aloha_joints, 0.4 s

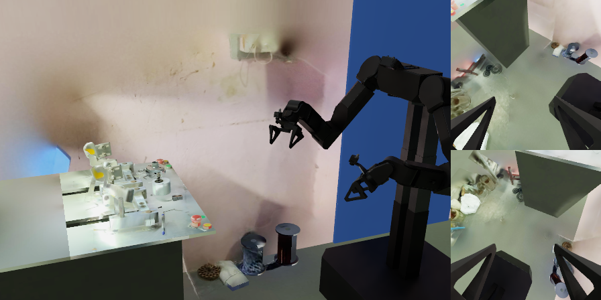R joints -34 12 21 -100 -28 -5 89, 628 -102 128, 53 31 -79, 42 -90 -7, 99. L joints 14 -41 -1 94 49 -44 -63, 548 305 63, 51 -45 -73, -74 -67 -10, 99. Torso joints 80. Base. Camera 1510 1654 812, -32 -88 -34, -94 34 0
[0.237, -0.722, -0.026, 1.634, 0.862, -0.768, -1.104, 0.99, -0.598, 0.201, 0.374, -1.742, -0.481, -0.094, 1.545, 0.99, 0.080, 0.000, 0.000, 0.000]

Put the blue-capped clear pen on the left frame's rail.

[0.395, -0.881, -0.177, 1.568, 1.169, -0.964, -1.264, 0.99, -0.761, 0.318, 0.594, -1.738, -0.637, -0.253, 1.534, 0.99, 0.080, 0.000, 0.000, 0.000]
